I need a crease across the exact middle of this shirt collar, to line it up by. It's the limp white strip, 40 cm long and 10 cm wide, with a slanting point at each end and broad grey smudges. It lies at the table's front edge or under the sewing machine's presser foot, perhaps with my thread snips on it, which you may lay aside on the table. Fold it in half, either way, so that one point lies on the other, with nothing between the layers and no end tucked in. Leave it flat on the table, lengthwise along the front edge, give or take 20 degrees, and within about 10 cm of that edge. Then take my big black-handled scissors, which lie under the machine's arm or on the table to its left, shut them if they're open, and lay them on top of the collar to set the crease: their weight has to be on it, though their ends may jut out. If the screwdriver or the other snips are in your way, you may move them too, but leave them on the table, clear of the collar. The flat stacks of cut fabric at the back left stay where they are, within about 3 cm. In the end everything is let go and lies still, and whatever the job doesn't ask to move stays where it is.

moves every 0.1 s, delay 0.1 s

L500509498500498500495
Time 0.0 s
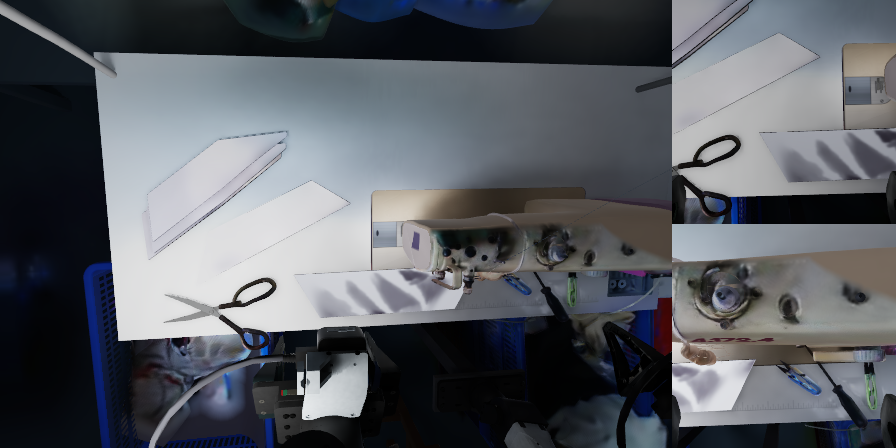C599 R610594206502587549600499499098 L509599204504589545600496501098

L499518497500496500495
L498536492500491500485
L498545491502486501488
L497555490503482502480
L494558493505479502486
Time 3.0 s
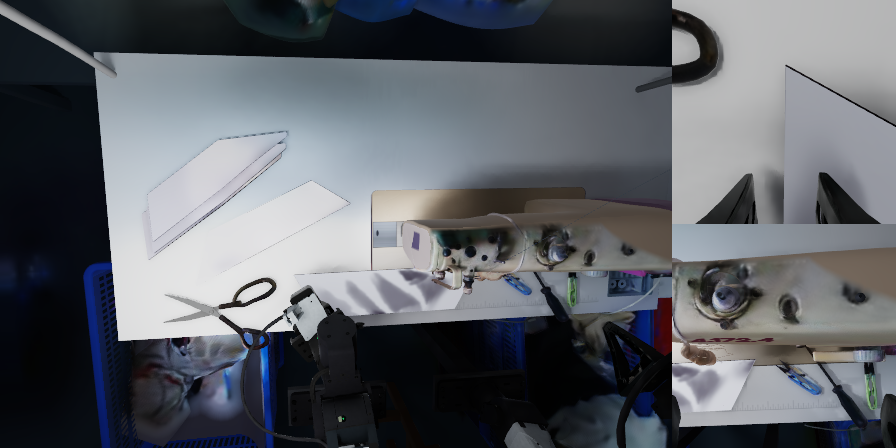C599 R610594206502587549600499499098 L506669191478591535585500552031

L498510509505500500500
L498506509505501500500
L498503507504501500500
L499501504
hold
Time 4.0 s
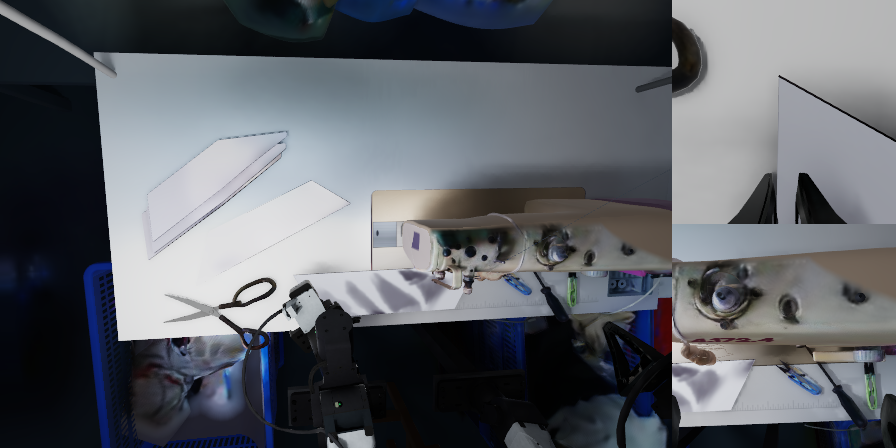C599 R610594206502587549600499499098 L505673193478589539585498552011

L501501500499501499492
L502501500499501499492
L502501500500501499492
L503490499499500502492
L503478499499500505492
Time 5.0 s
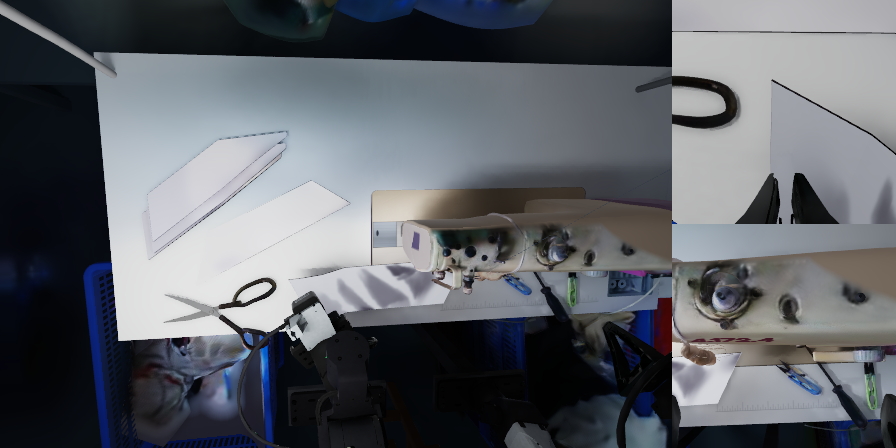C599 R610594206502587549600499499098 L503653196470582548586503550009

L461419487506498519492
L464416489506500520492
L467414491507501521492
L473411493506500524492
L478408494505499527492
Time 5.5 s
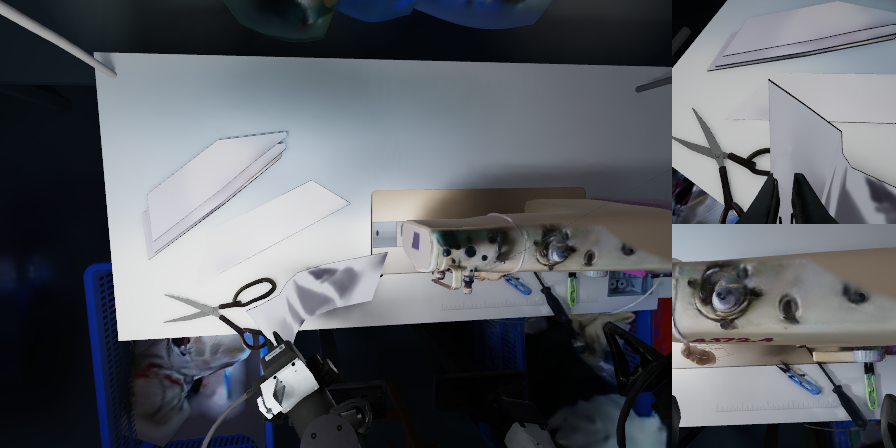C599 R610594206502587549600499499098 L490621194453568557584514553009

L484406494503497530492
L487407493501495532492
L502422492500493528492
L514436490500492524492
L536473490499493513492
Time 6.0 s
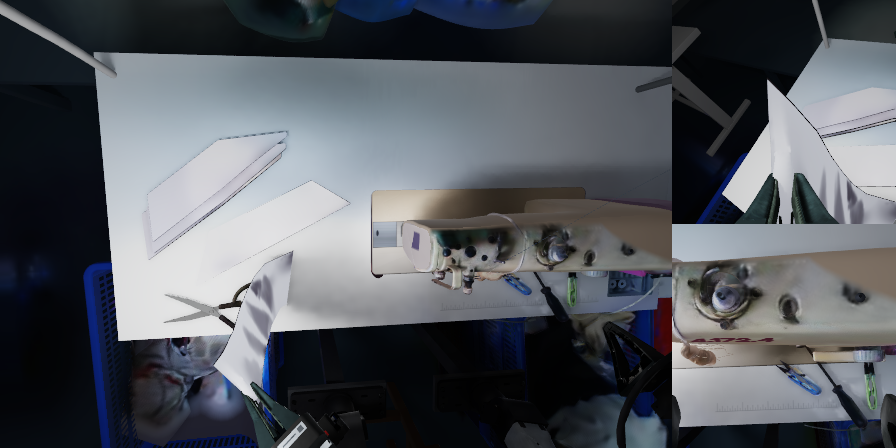C599 R610594206502587549600499499098 L488587196436545562577538552009

L547500487500491503492
L550529485501490494492
L545544484501489490492
L542549484502489487492
L544548486503490485492
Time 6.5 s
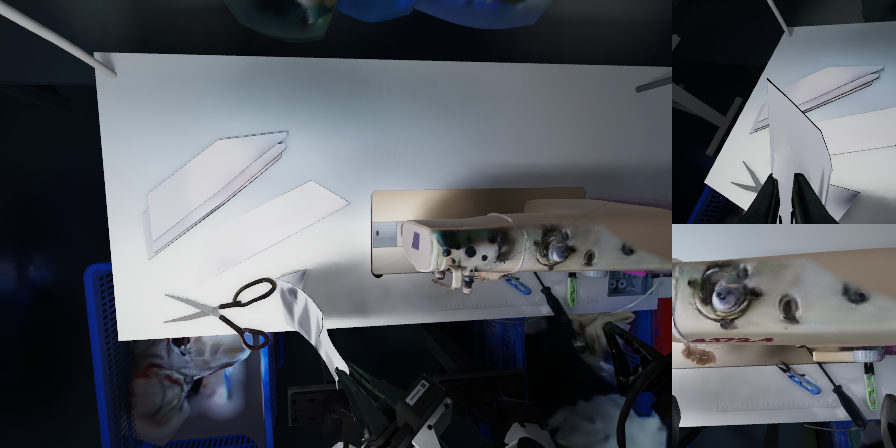C599 R610594206502587549600499499098 L514596198440552561580542543009

L550548491502492483492
L555552494500493482492
L558554495499494482492
L560554497499495483492
L562554499500495484492
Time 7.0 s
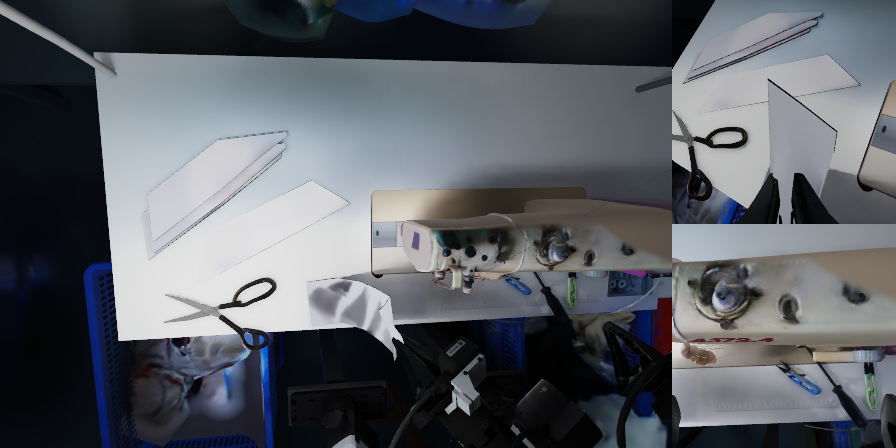C599 R610594206502587549600499499098 L538617196449565557585530543009

L564554500500496485492
L558549500500496487492
L553544500500496488492
L539530501502496490492
L530518502503497491492
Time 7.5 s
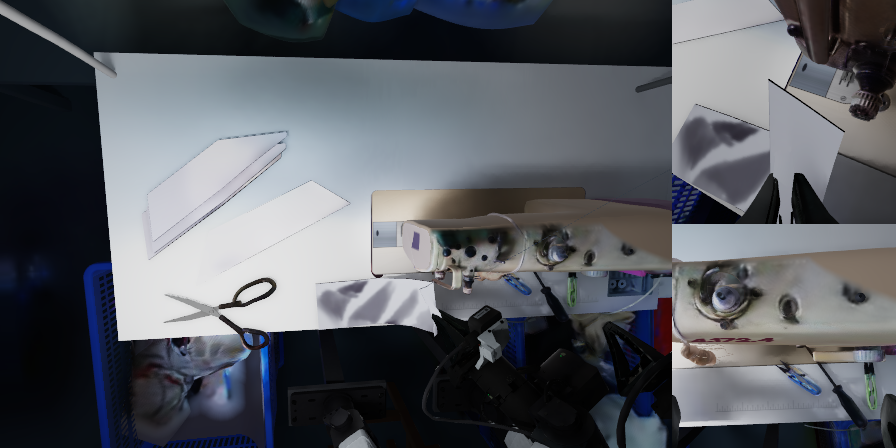C599 R610594206502587549600499499098 L561639195457574552588522542009

L519504502504497493492
L511497502504498495492
L505495501503498498492
L502495501
L502494500
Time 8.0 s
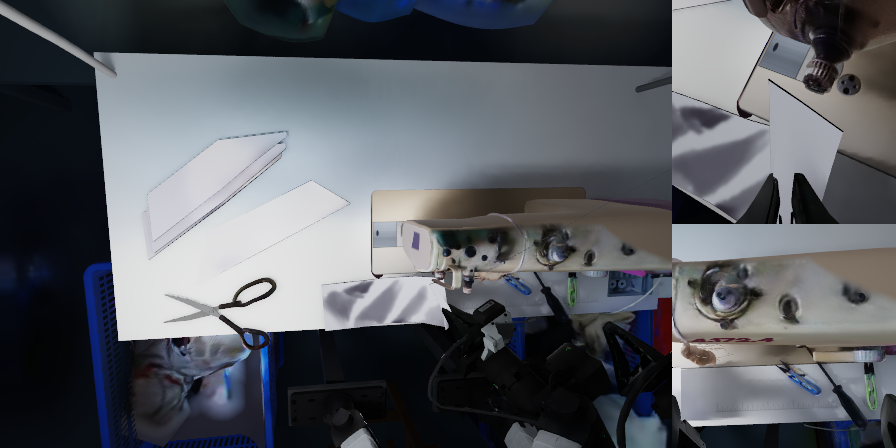C599 R610594206502587549600499499098 L566644195461576551588516544009

L501494501
L500495500
L497496499
L497497499
L497498500
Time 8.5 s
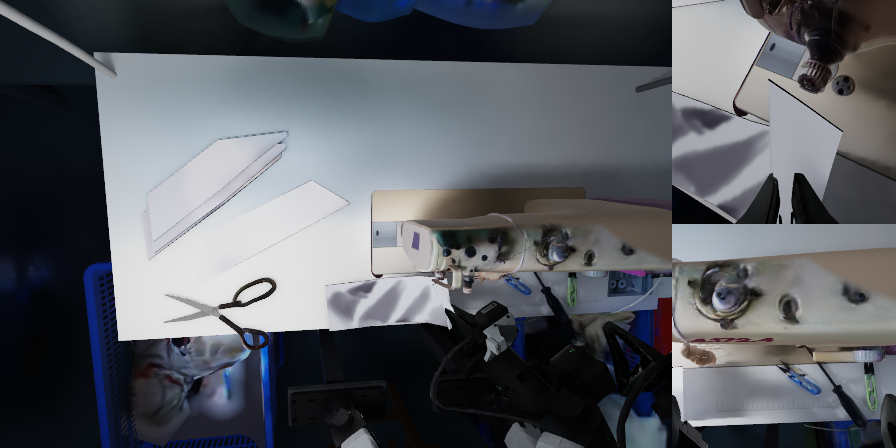C599 R610594206502587549600499499098 L567643195461576552588514545009

L498498501
L499499502
L499499502
hold
hold
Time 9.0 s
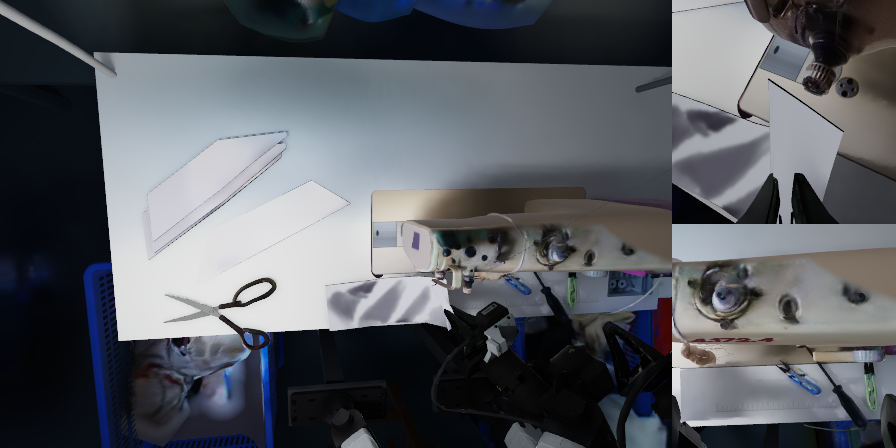C599 R610594206502587549600499499098 L567642195460575552588515545009

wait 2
L493494500500500501492
L485488499501500502492
L468474498502500504492
L452460497503500505492
L436450495504499508492
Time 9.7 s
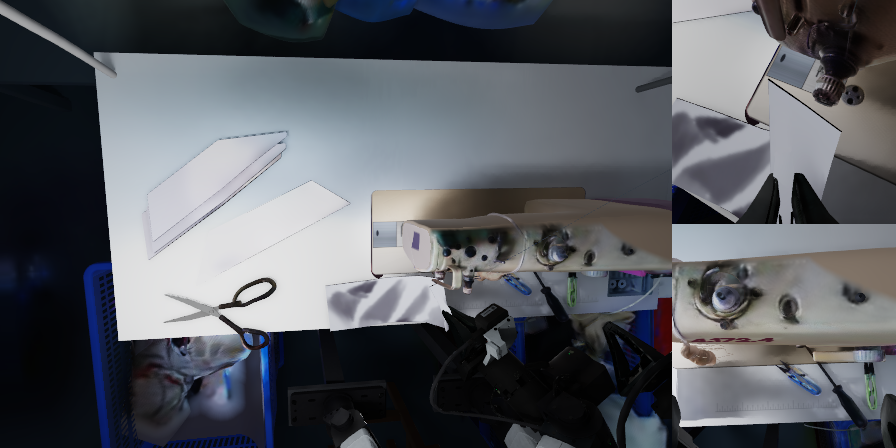C599 R610594206502587549600499499098 L563639196459574553587516546009

L430446494503500511492
L429448493502500515492
L430449493501500517492
L432447494501500518492
L434443496502500518492
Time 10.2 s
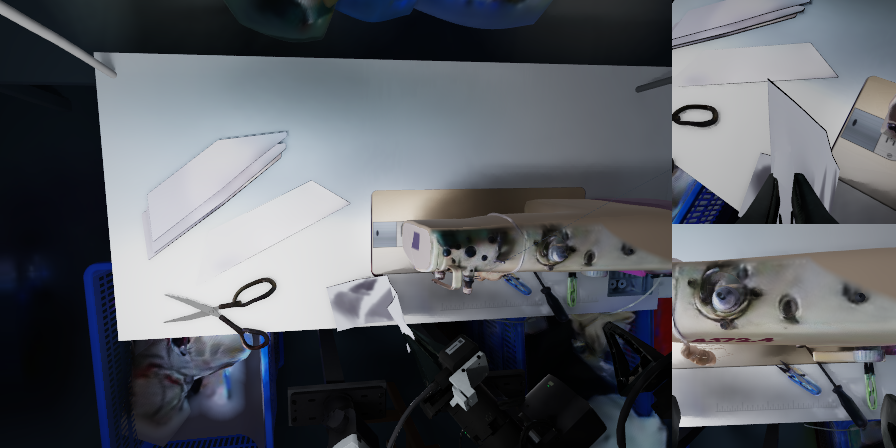C599 R610594206502587549600499499098 L538618196450566556583520551009

L436439498503501518492
L436439499504501519492
L440442499503501519492
L445445501502502518492
L454450503502502516492
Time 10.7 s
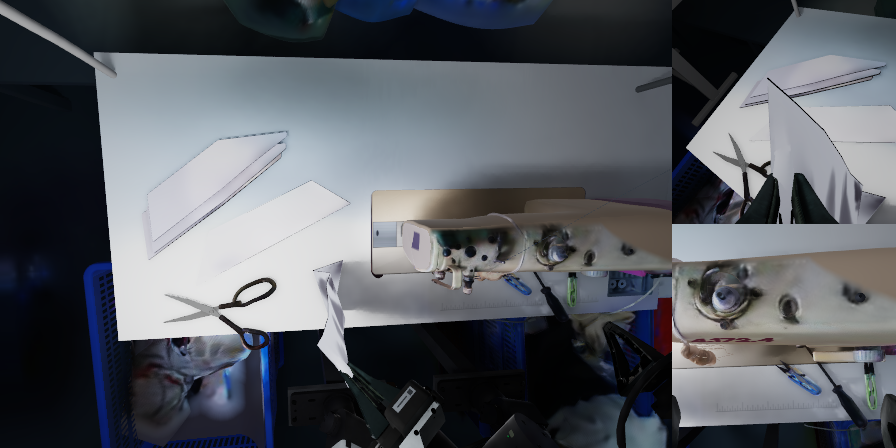C599 R610594206502587549600499499098 L512596195435552556575533557009

L459454505501503514492
L465458507502503512492
L467460509502504510492
L477466510503505507492
L485471511504507505492
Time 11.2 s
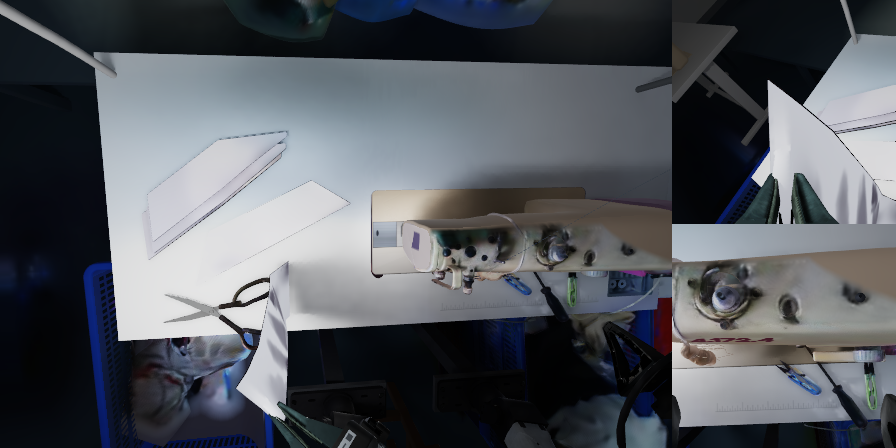C599 R610594206502587549600499499098 L493582193425542551566547559009

L496479512505508502492
L501485510506507500492
L504488509507506499492
L504489508508505498492
L503489507508504498492
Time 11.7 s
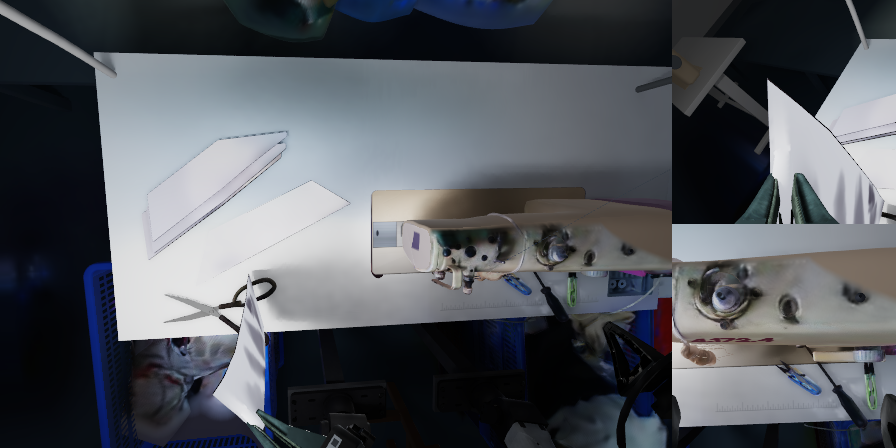C599 R610594206502587549600499499098 L490578194424540552565552555009

L503490506509503497492
L503491505508502498492
L502493504506502498492
L501496503504501499492
L501499502
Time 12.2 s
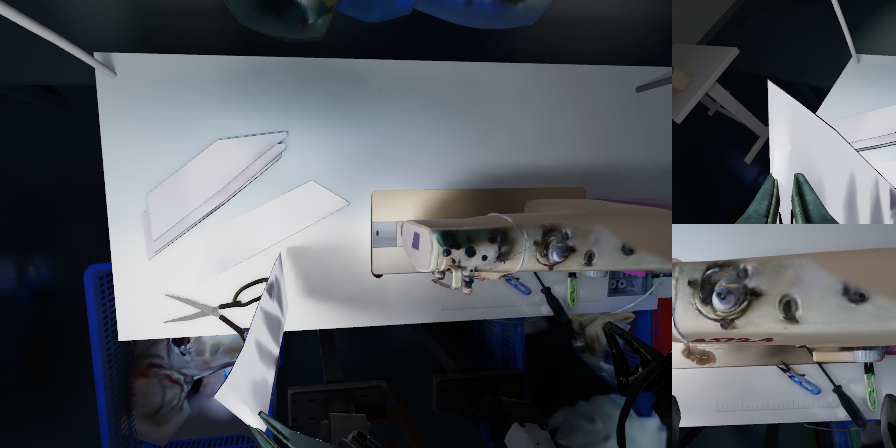C599 R610594206502587549600499499098 L490576196427538556568547557009

hold
hold
L500502499
L500502499
L500502499
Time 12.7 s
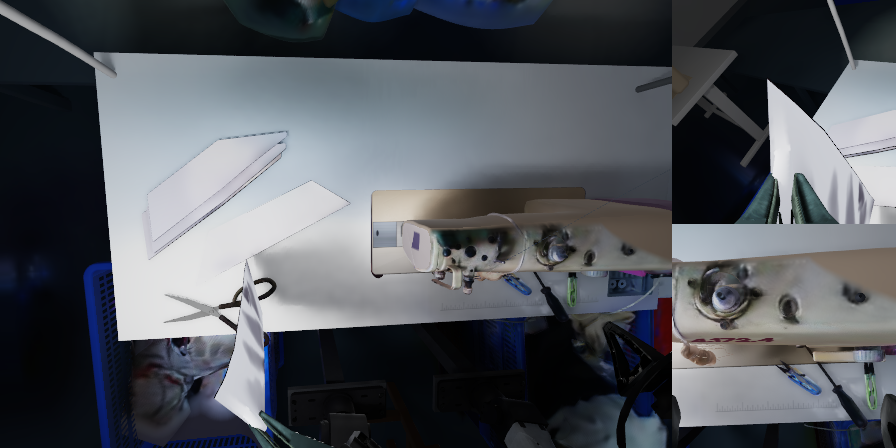C599 R610594206502587549600499499098 L491575196427537558568546557009

L500502499
L500502499
L500502499
L499502499
L499502499
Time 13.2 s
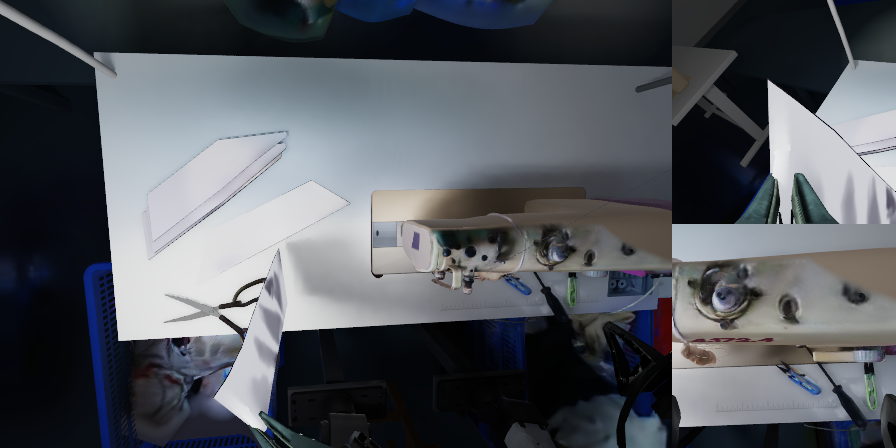C599 R610594206502587549600499499098 L491575196427537558568545557009

L499502500
hold
hold
hold
hold
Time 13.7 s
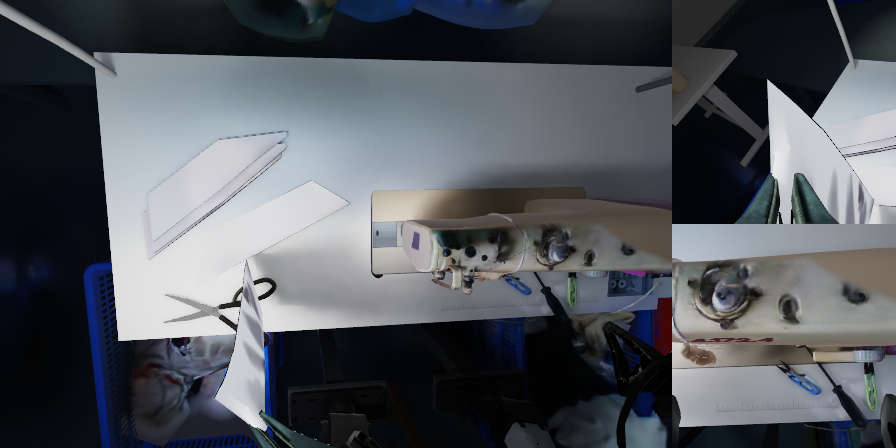C599 R610594206502587549600499499098 L491576196427537557568546557009

hold
hold
hold
hold
hold
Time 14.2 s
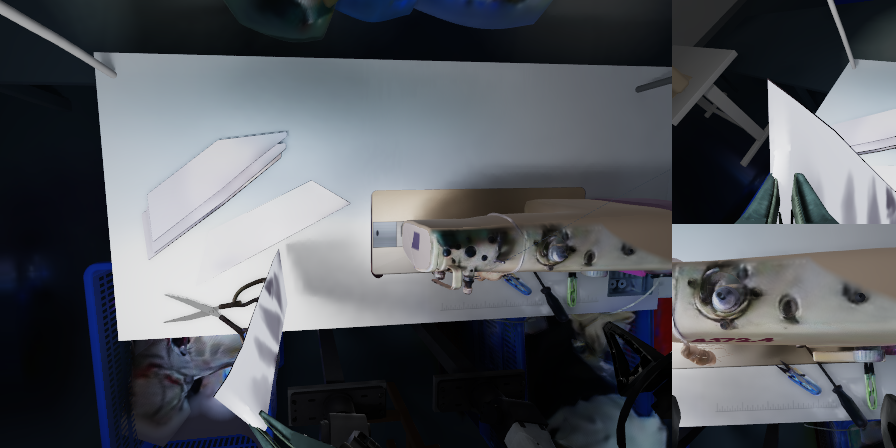C599 R610594206502587549600499499098 L491576196427537557568546557009

hold
hold
hold
hold
hold
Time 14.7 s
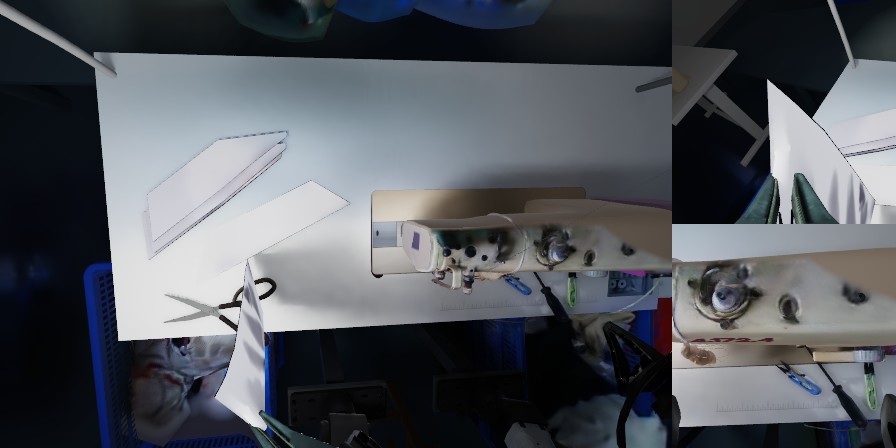C599 R610594206502587549600499499098 L491576196427537557568546557009

hold
hold
hold
hold
hold
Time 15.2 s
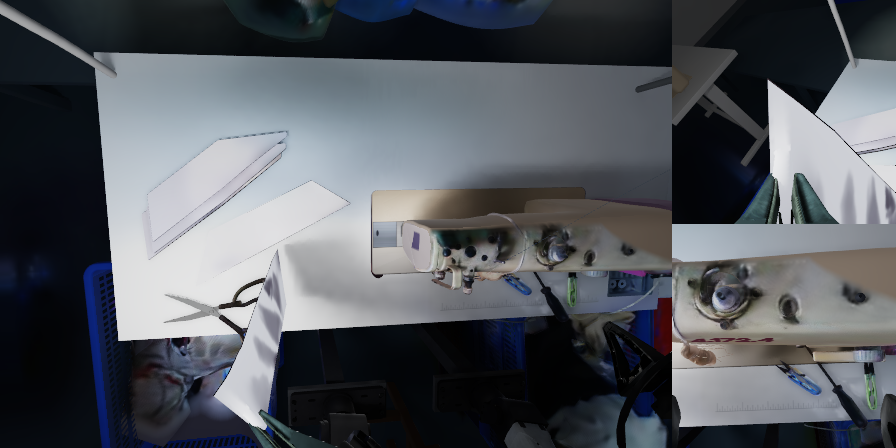C599 R610594206502587549600499499098 L491576196427537557568546557009

hold
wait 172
L501505499499501500492
L503509498498502499492
L504515498498503499492
L506517497499504499492
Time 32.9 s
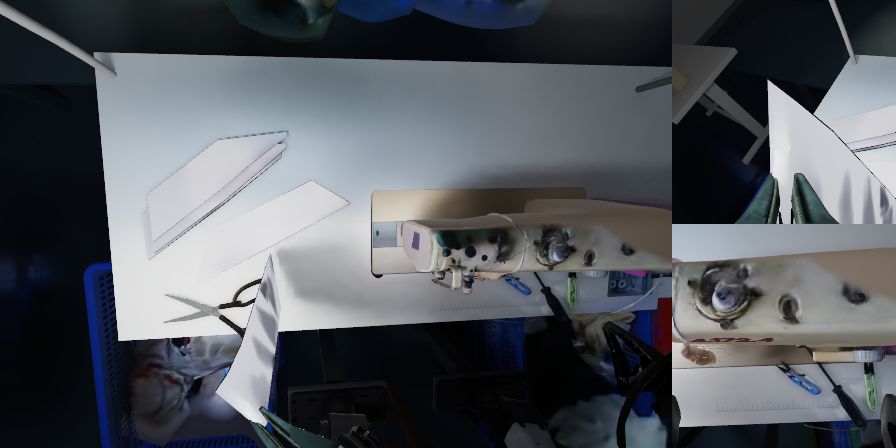C599 R610594206502587549600499499098 L490578196427538556568547556009

L508519498499505498492
L511518499500505497492
L518515502500506496492
L525514503501505495492
L528513502501504494492
